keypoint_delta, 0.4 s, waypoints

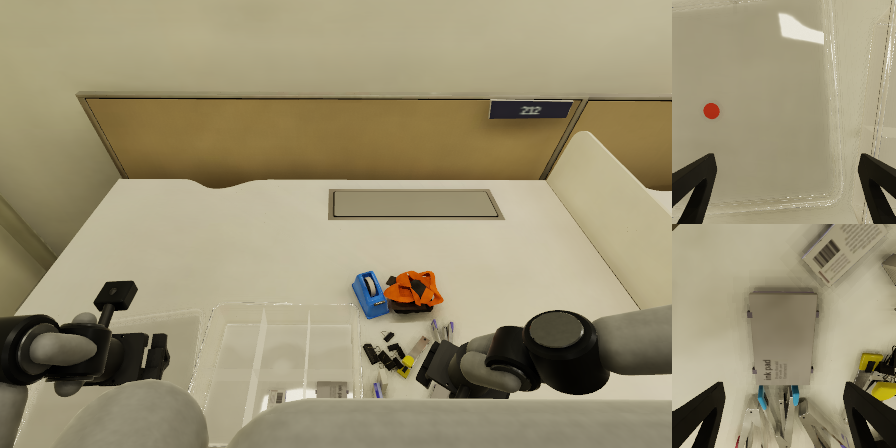R 187 572 183, 0 100 0, -82 0 57, 75. L -322 535 224, -3 94 35, 100 1 7, 89. Base. Camera 653, 0 70 71, 100 0 0

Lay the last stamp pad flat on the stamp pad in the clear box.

R501566500503500494497501501 L500500500500500500500500500 B500500500
